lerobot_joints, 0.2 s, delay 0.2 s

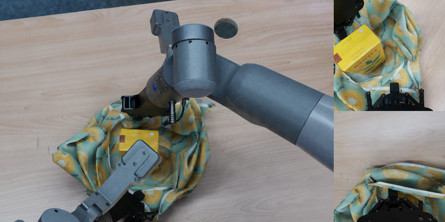R joints 53 1 -66 -53 125 35 -57, 488 106 74, 15 33 -93, -5 -94 -34, 0. L joints 15 18 10 -112 24 43 -50, 343 122 53, 41 -44 -79, -74 -67 -1, 0. Camera 113 99 941, 40 -5 -92, -12 -99 0
{"right_j1.pos": 53.0, "right_j2.pos": 1.4, "right_j3.pos": -66.1, "right_j4.pos": -53.5, "right_j5.pos": 125.4, "right_j6.pos": 34.6, "right_j7.pos": -57.0, "right_grip.pos": 0, "left_j1.pos": 15.5, "left_j2.pos": 18.1, "left_j3.pos": 10.3, "left_j4.pos": -112.1, "left_j5.pos": 23.5, "left_j6.pos": 43.1, "left_j7.pos": -50.4, "left_grip.pos": 0}

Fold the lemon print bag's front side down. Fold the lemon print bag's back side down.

{"right_j1.pos": 55.6, "right_j2.pos": -2.9, "right_j3.pos": -68.6, "right_j4.pos": -40.9, "right_j5.pos": 119.7, "right_j6.pos": 36.9, "right_j7.pos": -46.7, "right_grip.pos": 0, "left_j1.pos": 19.9, "left_j2.pos": 17.6, "left_j3.pos": 9.4, "left_j4.pos": -111.5, "left_j5.pos": 22.9, "left_j6.pos": 38.7, "left_j7.pos": -47.8, "left_grip.pos": 0}
